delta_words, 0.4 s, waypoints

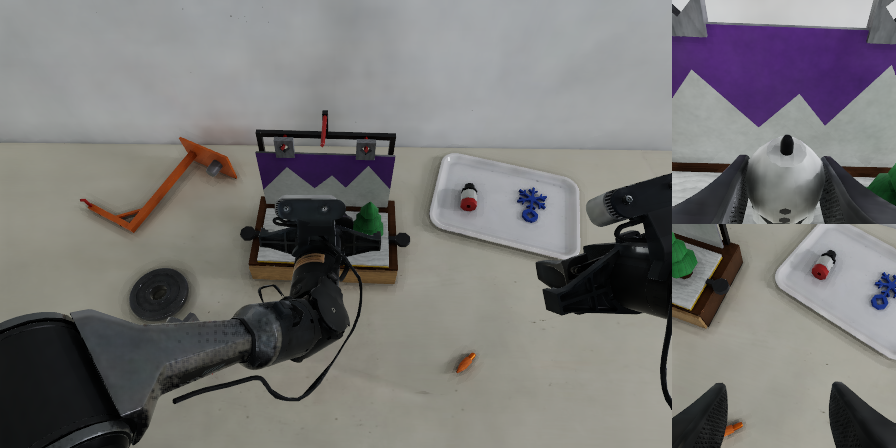R 255 392 227, -20 76 61, 95 -1 31, 55. L -18 503 381, 4 34 94, 100 0 -4, 38. Camera 628, 0 81 58, 100 0 0

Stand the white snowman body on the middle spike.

R right 0 tipaway 0 open 1 L down 7 tipaway 0 close 5
